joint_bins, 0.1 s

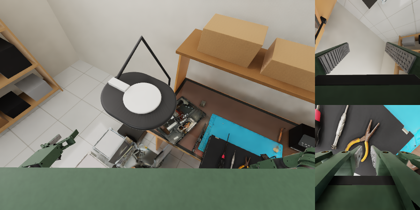R joints 79 -42 59 121 29 -82 -141, 238 -507 84, 4 -2 -100, 8 -100 2, 23. L joints -46 -16 156 -140 82 79 49, 374 434 230, 84 -1 -54, -15 96 -25, 85. Torso joints 319. Base. Camera 117 0 866, 56 0 -83, 0 -100 1

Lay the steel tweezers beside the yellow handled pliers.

117 140 143 132 139 134 120 119 128 128 128 128 128 128 128 255 128 128 128 128
